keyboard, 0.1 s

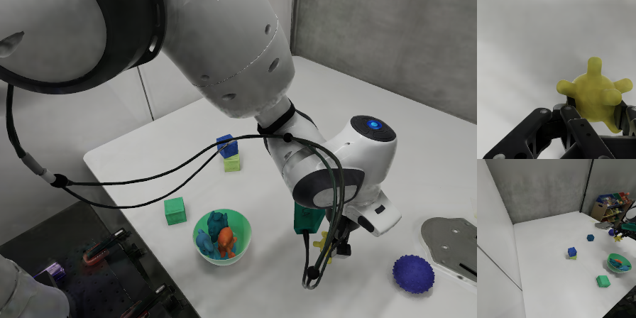R 194 619 357, 0 100 0, 17 0 99, 39. Camera 728, -3 68 73, 100 4 0

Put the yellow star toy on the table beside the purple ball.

> d3 f2 s2 x39
